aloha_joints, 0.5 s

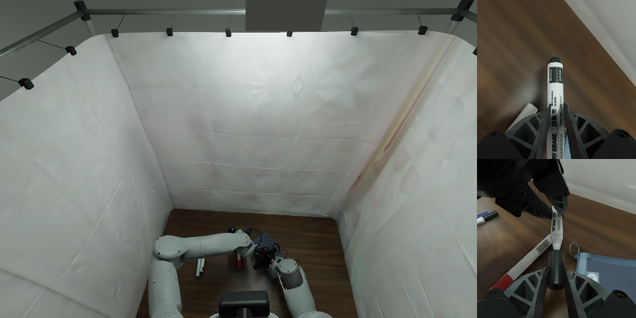R joints -103 -75 82 -109 -2 33 35, 419 -57 62, 62 58 -53, 64 -76 -9, 16. L joints 13 -71 18 -90 -154 -39 58, 492 8 65, 52 3 -85, 60 -72 34, 16. Camera -64 -1 1250, 69 1 -72, -1 -100 -2
[0.235, -1.235, 0.310, -1.568, -2.691, -0.677, 1.004, 0.19, -1.802, -1.304, 1.434, -1.908, -0.031, 0.572, 0.604, 0.19]

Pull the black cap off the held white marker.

[0.232, -1.222, 0.306, -1.552, -2.692, -0.655, 0.994, 0.00, -1.831, -1.292, 1.452, -1.927, -0.023, 0.562, 0.611, 0.00]
